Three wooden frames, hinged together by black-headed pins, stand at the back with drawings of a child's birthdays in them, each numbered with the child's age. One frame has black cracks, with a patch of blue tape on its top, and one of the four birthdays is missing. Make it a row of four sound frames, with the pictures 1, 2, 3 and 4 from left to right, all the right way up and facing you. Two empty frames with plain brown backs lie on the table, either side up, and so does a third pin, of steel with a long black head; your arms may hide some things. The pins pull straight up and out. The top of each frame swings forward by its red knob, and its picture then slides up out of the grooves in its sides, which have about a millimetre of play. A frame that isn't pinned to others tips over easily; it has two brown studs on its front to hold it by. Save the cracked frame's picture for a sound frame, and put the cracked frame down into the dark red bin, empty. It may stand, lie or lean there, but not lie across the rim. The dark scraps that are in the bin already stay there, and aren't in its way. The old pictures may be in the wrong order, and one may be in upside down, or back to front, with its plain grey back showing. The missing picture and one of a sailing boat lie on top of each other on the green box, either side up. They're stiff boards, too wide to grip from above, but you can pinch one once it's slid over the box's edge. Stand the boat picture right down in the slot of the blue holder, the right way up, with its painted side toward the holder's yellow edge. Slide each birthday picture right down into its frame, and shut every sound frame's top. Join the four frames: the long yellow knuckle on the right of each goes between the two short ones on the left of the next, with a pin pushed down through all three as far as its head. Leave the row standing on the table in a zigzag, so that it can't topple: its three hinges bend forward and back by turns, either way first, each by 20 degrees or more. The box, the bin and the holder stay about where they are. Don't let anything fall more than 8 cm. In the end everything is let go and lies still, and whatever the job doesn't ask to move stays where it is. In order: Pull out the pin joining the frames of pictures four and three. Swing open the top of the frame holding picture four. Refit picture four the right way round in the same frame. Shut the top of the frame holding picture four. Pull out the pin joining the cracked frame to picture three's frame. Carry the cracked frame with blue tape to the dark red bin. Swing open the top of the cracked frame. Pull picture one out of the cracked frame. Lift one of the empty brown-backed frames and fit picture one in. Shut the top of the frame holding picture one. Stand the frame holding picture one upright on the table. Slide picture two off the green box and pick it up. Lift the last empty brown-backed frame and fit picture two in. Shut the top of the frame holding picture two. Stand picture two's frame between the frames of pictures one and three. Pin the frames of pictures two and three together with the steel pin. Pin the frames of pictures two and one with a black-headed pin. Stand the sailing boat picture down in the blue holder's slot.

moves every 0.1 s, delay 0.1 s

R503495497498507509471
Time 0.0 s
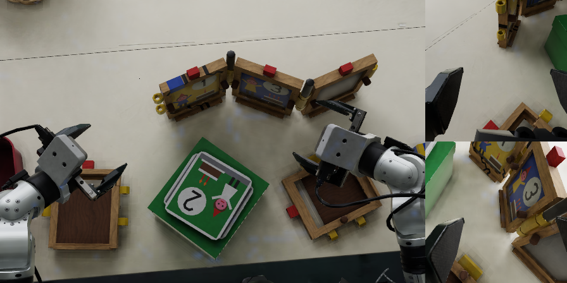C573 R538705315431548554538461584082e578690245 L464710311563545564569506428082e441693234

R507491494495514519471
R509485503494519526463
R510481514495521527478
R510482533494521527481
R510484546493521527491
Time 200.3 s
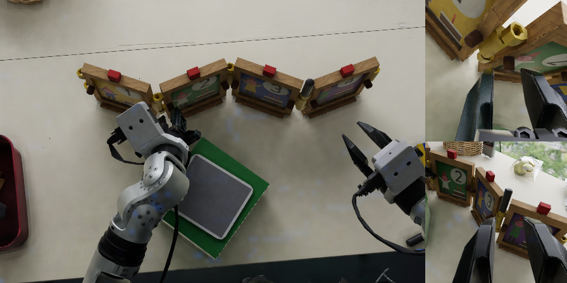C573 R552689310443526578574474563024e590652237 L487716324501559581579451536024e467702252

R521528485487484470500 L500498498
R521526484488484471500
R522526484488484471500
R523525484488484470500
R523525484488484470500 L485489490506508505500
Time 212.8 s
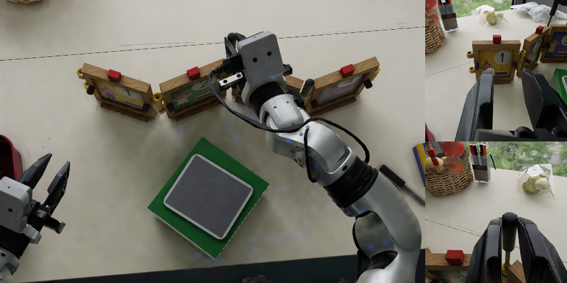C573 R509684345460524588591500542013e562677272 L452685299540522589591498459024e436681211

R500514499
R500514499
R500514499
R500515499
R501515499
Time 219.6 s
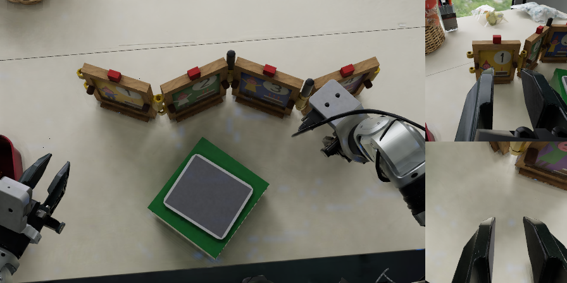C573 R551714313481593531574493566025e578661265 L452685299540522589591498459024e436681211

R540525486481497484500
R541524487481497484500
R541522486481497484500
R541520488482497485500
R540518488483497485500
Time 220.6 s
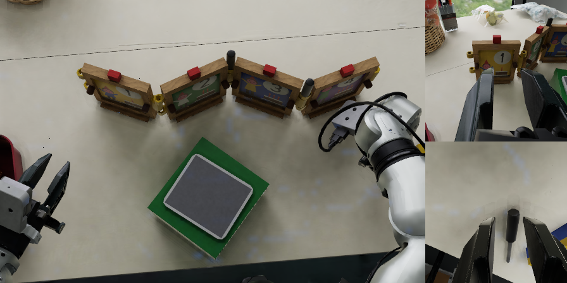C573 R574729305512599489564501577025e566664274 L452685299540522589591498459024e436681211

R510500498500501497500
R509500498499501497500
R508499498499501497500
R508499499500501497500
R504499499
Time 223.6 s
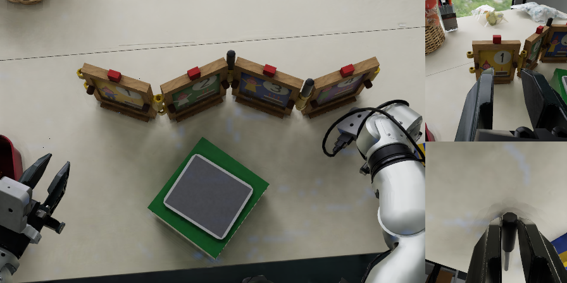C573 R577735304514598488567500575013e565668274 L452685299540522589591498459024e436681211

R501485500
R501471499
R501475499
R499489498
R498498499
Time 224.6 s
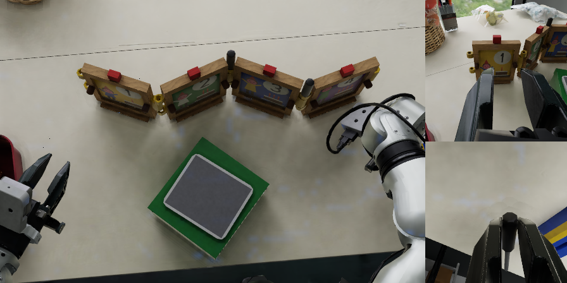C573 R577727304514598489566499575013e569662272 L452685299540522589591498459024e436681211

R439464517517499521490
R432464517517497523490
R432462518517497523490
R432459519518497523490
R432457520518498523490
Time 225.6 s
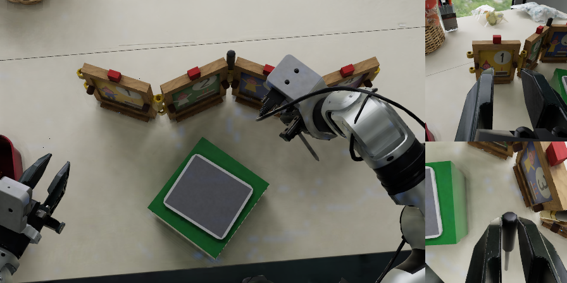C573 R524694319455582535562501578013e568658273 L452685299540522589591498459024e436681211

R436452517518498524490
R437452517519498524490
R437454517519498524490
R437455518519498525490
R435463519520498526490
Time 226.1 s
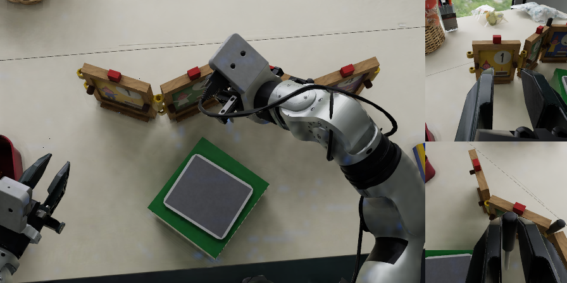C573 R498678324433556548559501581013e559663277 L452685299540522589591498459024e436681211

R434472521521499526490
R457482515515499518490
R482487508509500509490
R500491503504501504490
R498494498501499503490
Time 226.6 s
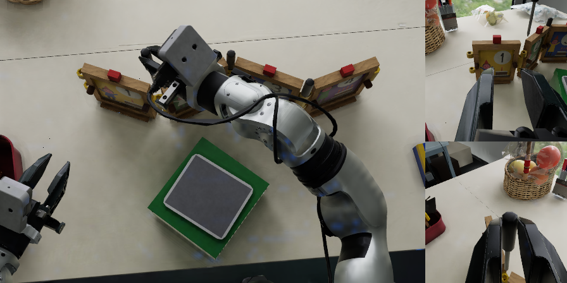C573 R479670330422528556558500581013e549668278 L452685299540522589591498459024e436681211

R498494497
R497494498
R498494498
R498495499
R499497498
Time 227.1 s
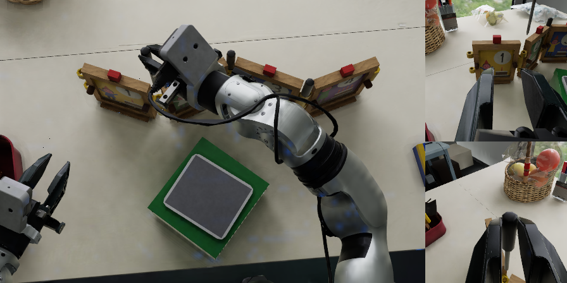C573 R479669330421527556558500582013e549669278 L452685299540522589591498459024e436681211

hold
hold
hold
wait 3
R501503499
R502506498501500500490
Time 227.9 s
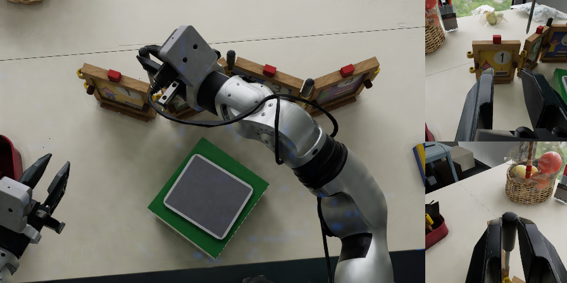C573 R479668330421526555557501582013e549669278 L452685299540522589591498459024e436681211

R503506497
R502505498
R500505499
R499507500
R499508500
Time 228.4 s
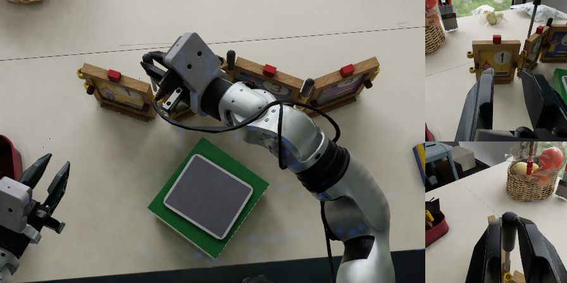C573 R480671329420525555557501582013e551671278 L452685299540522589591498459024e436681211

R499508500
R499507499
R498507499
R498508499
R498508500
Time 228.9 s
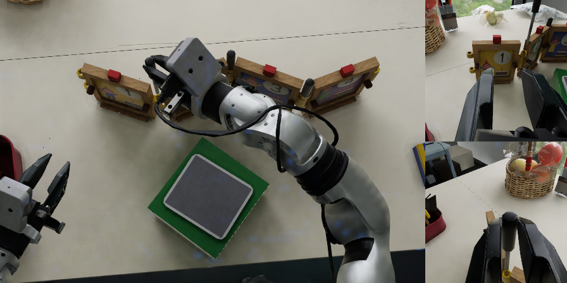C573 R480675329421526556558501582013e551673277 L452685299540522589591498459024e436681211

R498509499
R498509499
R499506500
R498504499
R498506499
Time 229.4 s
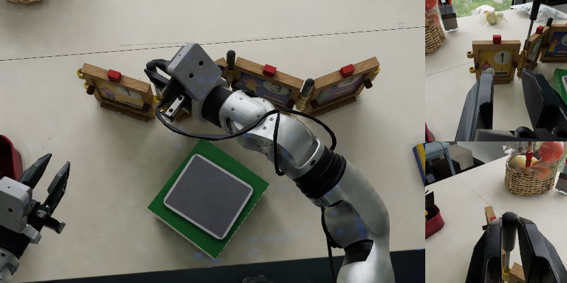C573 R480678329421525556558501582013e552675276 L452685299540522589591498459024e436681211

R498508500
R498508499
R498507500
R498507500
R498507500
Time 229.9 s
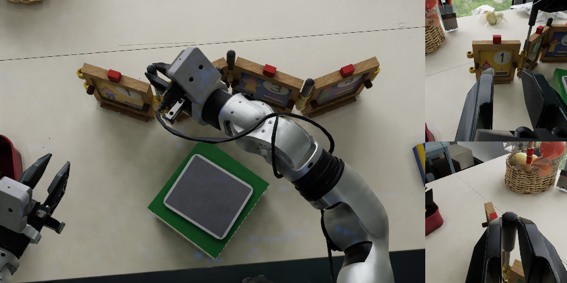C573 R480681329421525556558501582013e552677276 L452685299540522589591498459024e436681211

R497506500
R496504501
R496503502
R496502502
R497502501
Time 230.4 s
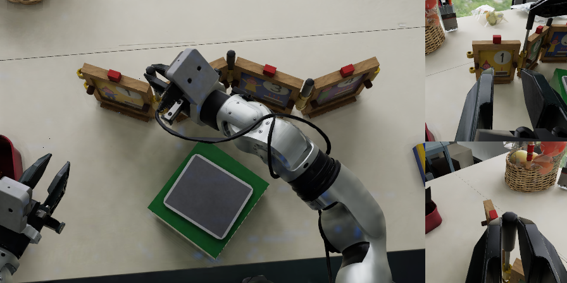C573 R480683330421526556558501582013e551678275 L452685299540522589591498459024e436681211

R497503500
R497505499
R498508499
R498509498
R498508499
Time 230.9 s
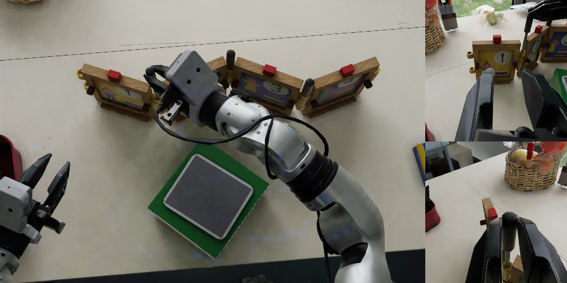C573 R479685330421525556558501582013e550678275 L452685299540522589591498459024e436681211

R498509499
R499510499
R499510498
R499510498
R498509499
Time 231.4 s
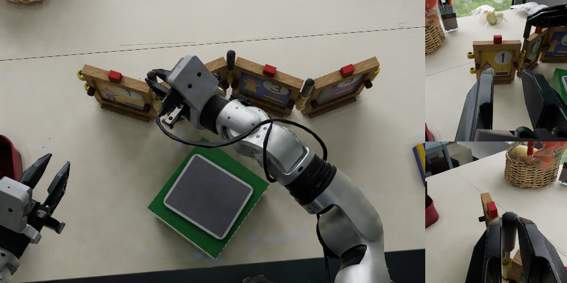C573 R480689330421525556558501581013e551680274 L452685299540522589591498459024e436681211

R498509499
R498509499
R498509498
R498509498
R498509498
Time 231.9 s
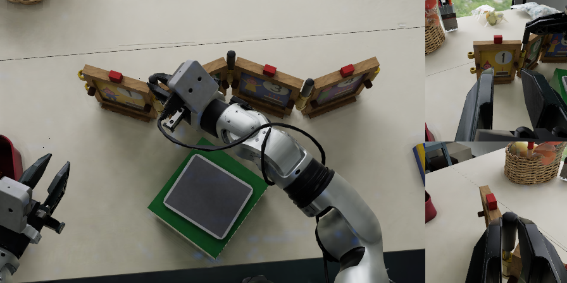C573 R480692330421525556558501581013e550682273 L452685299540522589591498459024e436681211

R498509499
R498509499
R498510499
R498510498
R498510498
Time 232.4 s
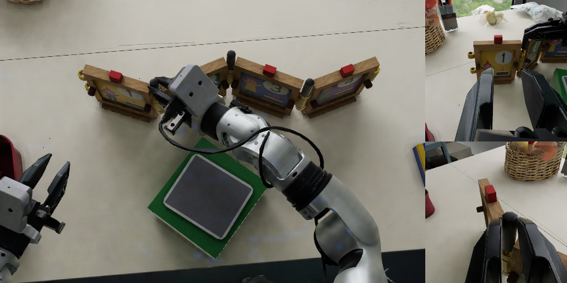C573 R480696330421525556558501581013e550683272 L452685299540522589591498459024e436681211

R498509498
R498507499
R498504499
R498503498
R498503498
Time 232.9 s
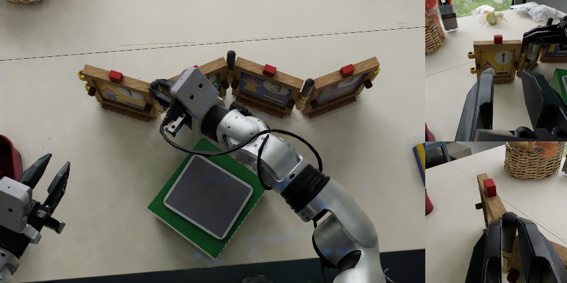C573 R480698330421524556558501581013e550684272 L452685299540522589591498459024e436681211

R498503498
R498503498
R498503498
R499502499
R500502499
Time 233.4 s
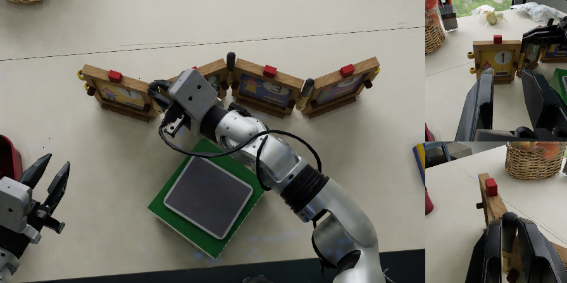C573 R479698330421524556557500582013e549684272 L452685299540522589591498459024e436681211

R500502499
R500502499
hold
R500500500
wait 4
R500500500500500500514 L510508492496500490500
R500500500500500500514 L519515485491499479500
R505494497501500501511 L527521479487500472500
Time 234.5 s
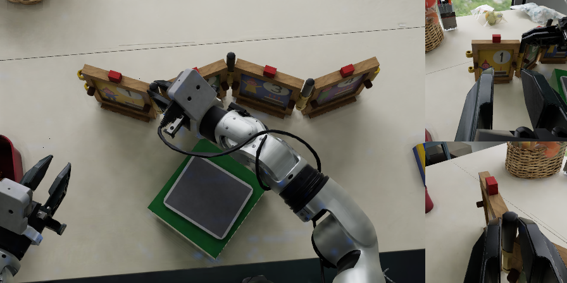C573 R479698329421526555557500582019e550684272 L453687298541521589591492460024e437682210

R511488495 L529522478486500470500
R513483491 L530522477486500470500
R510477489 L531522477486501470500
R505480493501499503500 L531522477486501470495
R501486496 L531522477486501470495
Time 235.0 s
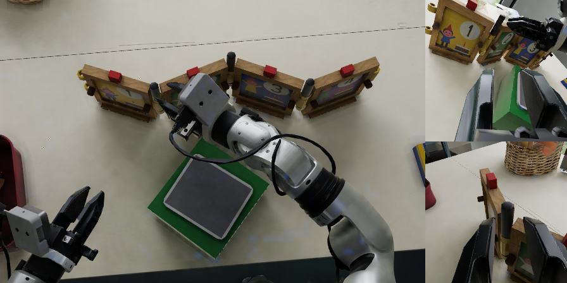C573 R484695326421527555557499582025e555684271 L466697288548516586577444468023e445688202

R498491500 L532522477486501470500
R499491501502500503500 L533521477486501469500
R499492502502501502500 L533521476487501469500
R500491502502501502500 L532521476486501468500
R514504483494498498506 L533521475486501468500
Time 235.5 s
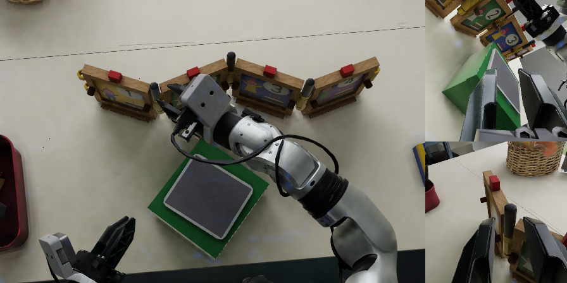C573 R484695326421527555557500582025e557684270 L477706280551511585549415481020e454692196

R528517463486496494506 L533520475486502468500
R538528449479495490508 L534520475487501468500
R534528443478493490505 L534520476487501468500
R535528443477493490500 L525512483491501477500
R537529443477493490500 L516504490495502487500
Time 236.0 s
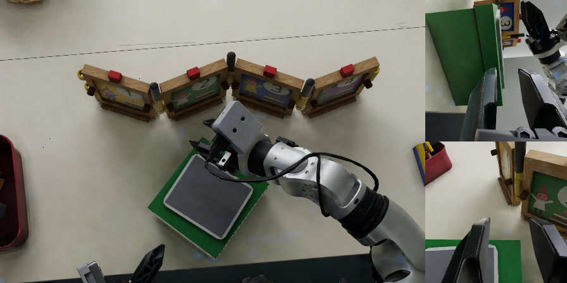C573 R499704310424548543554512583034e569683265 L489716271553503585509400498020e463693191

R522518462485495494500 L509497495499501494500
R508507481493497498500 L507496497499501496500
R499501495 L507496497500501496500
R501502499 L507496498500501496500
R502502500 L505497498500501497500
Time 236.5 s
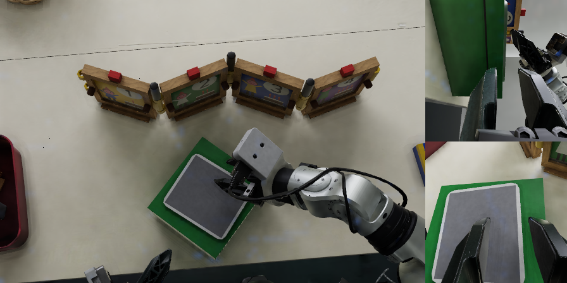C573 R506709299425559531551520584034e576681260 L491716270554501584503400500020e464693191

R502502500 L503498499
R502502500 L502498499
R502501500
hold
hold
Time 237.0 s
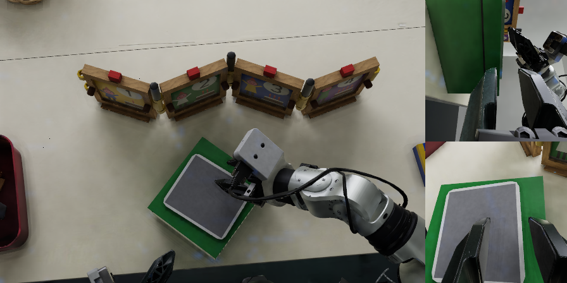C573 R506710298426559531551521583034e576681259 L492716270555500584501400500020e465693191

hold
hold
R500505501 L503501505
R499509501 L506501509
R499512501 L508502512
R498513500 L508504512498500500500
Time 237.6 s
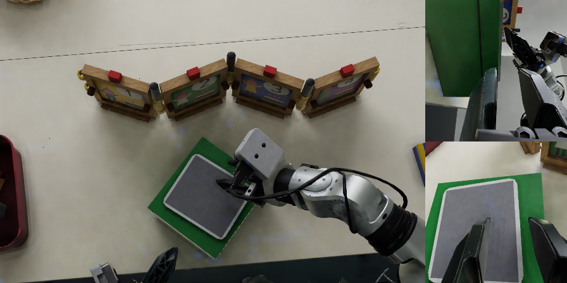C573 R507711299426559531552522583034e576682259 L493715271555499584500400499020e465694192

R498509500 L508505512
R498504500 L509504512
R498501500 L506503508
R498501499 L503503504
R495501494 L501503502
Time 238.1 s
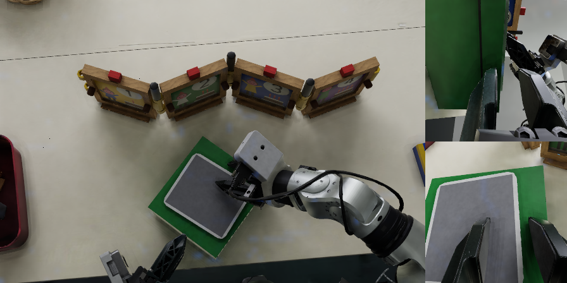C573 R507714299426560531552521583034e576683258 L496716276555500584500400500020e467697195

R491501489 L500502501
R489501484 L500502501
R487501481 L501502501
R488500482 L500502501
R489500483
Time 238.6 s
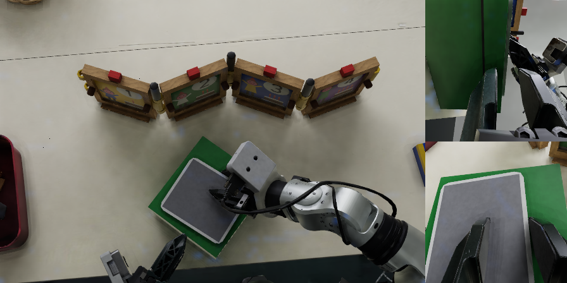C573 R504714295426559532552520583034e575685257 L496717276554501584500400501020e467697195

R492501486
R494501490
R494501491
R494501490
R493501489
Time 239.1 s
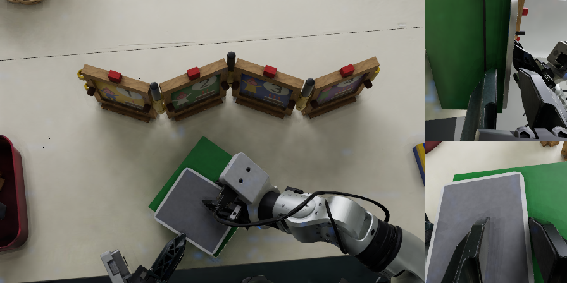C573 R502714291426559532552520583034e575686257 L496717276554501584500400501020e467697195

R493501489
R494501490
R496501493
R497501495
R497501495
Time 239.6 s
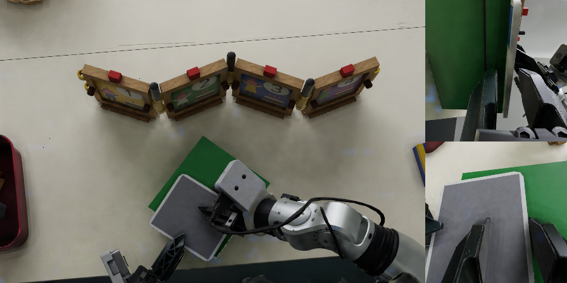C573 R500714289426559532552520583034e574687256 L496717276554501584500400501020e467697195

R498501496
R498501496
R498501497
R499501497
R499501498
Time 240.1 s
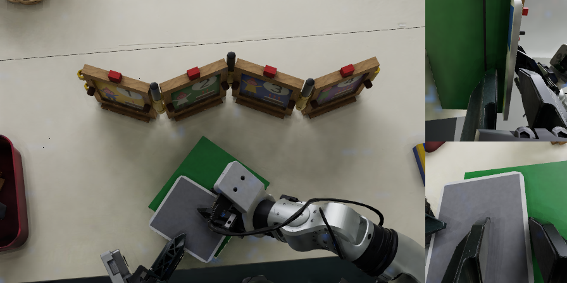C573 R500714288426559531551520583034e574687257 L496717276555501584500400501020e467698195

hold
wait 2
R503491504 L500499500501500500494
R505483507 L499498500503499500494
R506479510 L499498500503499500500
R506479511
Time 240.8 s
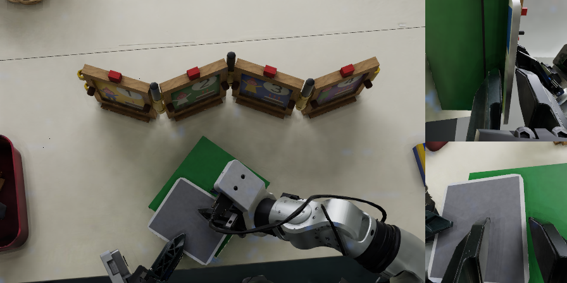C573 R500712288426560529550521584034e574686258 L496717276554500584501400499015e467698196

R505482510
R505484510
R504486509
R504488509
R504488509
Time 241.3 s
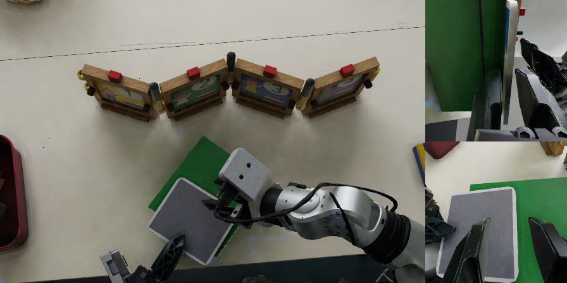C573 R502706290425560529550522584034e575682260 L496716276554499584501400498015e467698196

R504488509
R504487509
R503489508
R503492507 L500499500500500500486
R502495506 L500500500500500500486
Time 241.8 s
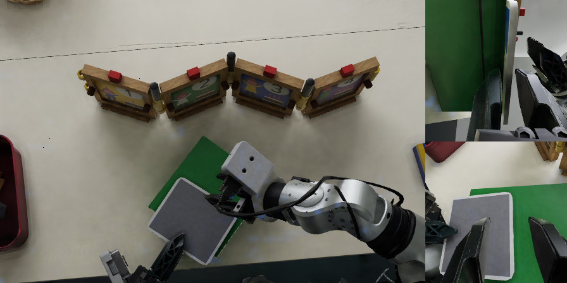C573 R502703291426560528550522584034e575680261 L496716276554499584501400498005e467698196

R502495506502503501500
R502495506502502501500
R501495506
R500496504
R501497504
